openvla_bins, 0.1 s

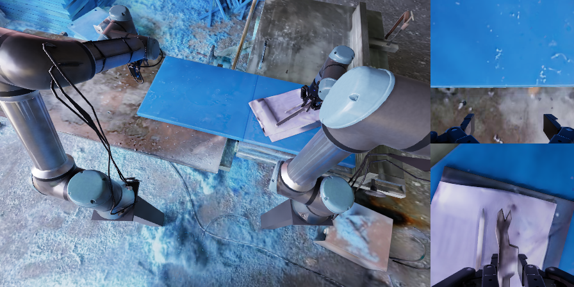R 434 -173 1007, -2 43 90, 58 74 -35, 28. L -368 -361 1083, -2 44 90, -27 86 -43, 88. Camera 908, 2 -44 -90

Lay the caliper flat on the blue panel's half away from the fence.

94 109 138 128 122 116 0 128 128 128 128 128 128 255
